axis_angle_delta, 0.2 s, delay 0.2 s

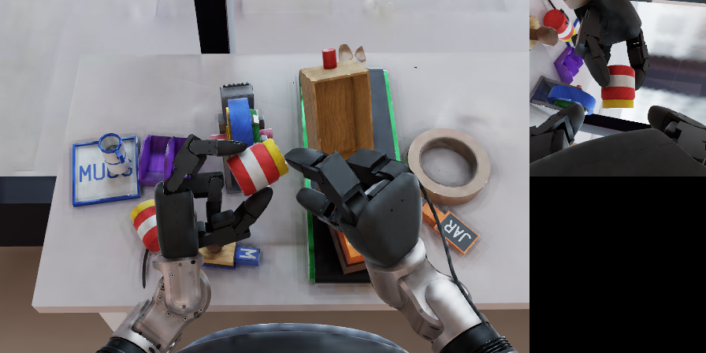R 290 -20 177, 58 80 -16, -1 20 98, 64, tips -14 38 129, -17 113 126, -47 34 57. L 299 32 170, 29 -88 37, 62 47 63, 43, tips 28 52 121, 31 104 127, 51 33 44. Camera -14 10 694, 51 1 -86, 3 -100 0

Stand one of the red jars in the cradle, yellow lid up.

right position: -0.2 0.3 0.2; rotation: 0.45 -0.35 0.82 0.9; gripper: 6.1; thumb: 0.0 -0.1 0.0; index: 0.0 0.0 0.0
left position: -0.1 -0.2 0.1; rotation: -0.09 -0.53 -0.85 0.5; gripper: 0.0
